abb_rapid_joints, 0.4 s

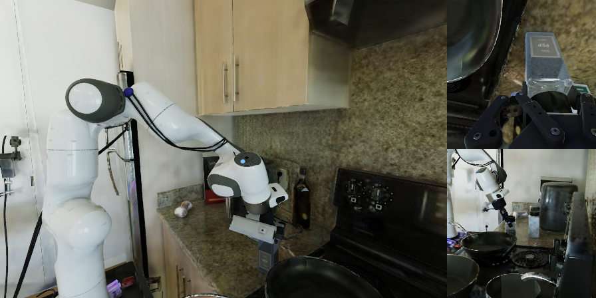R joints 18 5 -48 -133 44 148 -83, 524 -253 125, 42 12 -90, -29 96 -1, 58. Camera 27 -648 530, 61 78 -14, 79 -62 -2
MoveAbsJ [18.4,5.1,-48.1,-132.8,44.2,147.7,-83.5], vmax, fine, tool0;
g_MoveTo 57.9;

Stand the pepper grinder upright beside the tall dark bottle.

MoveAbsJ [18.4,-2.6,-49.0,-133.1,30.8,145.9,-72.8], vmax, fine, tool0;
g_MoveTo 18.7;
